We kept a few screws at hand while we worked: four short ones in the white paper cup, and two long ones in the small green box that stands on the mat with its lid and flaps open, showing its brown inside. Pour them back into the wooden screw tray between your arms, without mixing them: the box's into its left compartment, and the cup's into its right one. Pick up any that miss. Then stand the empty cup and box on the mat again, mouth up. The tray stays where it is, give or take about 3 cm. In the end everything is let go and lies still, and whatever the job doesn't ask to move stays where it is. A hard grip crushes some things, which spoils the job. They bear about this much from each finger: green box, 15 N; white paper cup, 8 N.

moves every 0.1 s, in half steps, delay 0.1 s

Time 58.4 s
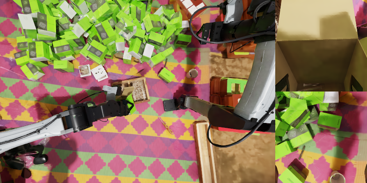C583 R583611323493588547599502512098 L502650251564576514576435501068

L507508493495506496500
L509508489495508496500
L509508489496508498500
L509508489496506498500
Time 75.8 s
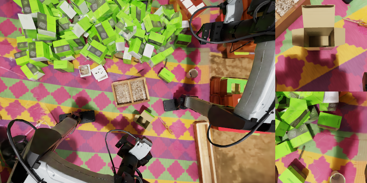C583 R583611323493588547599502512098 L513641212530585544582501443097

done
